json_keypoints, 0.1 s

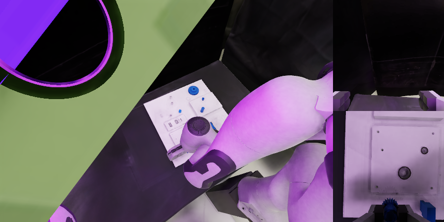R 308 -118 60, 1 0 -100, -10 -100 0, 14. L 463 259 495, 85 2 -53, 1 -100 -2, 78. Camera 197 71 813, 39 -26 -89, -55 -83 0
{"right": {"points": [307.1, -118.4, 180.1, 309.8, -101.1, 60.1, 306.4, -135.0, 60.0]}, "left": {"points": [360.8, 256.7, 558.6, 462.9, 209.8, 494.0, 462.2, 307.7, 496.0]}}

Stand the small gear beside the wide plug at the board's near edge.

{"right": {"points": [294.7, -117.9, 159.3, 296.9, -104.6, 39.3, 293.5, -131.9, 39.4]}, "left": {"points": [360.7, 256.7, 558.6, 462.9, 209.8, 494.1, 462.2, 307.7, 496.2]}}
